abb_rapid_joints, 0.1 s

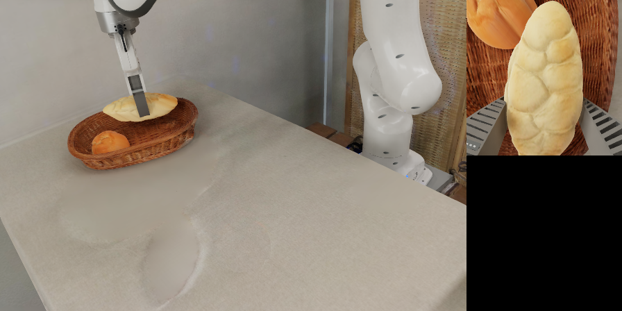R joints -26 9 -21 -100 4 109 21, 424 -432 84, -1 0 -100, -39 -92 0, 72. Camera 800 498 553, -47 -69 -56, -78 62 -11
MoveAbsJ [-26.0,9.4,-21.3,-100.1,3.7,108.6,20.8], vmax, fine, tool0;
g_MoveTo 71.9;

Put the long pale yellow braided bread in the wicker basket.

MoveAbsJ [-26.0,10.3,-21.2,-103.2,4.2,112.8,20.5], vmax, fine, tool0;
g_MoveTo 67.1;
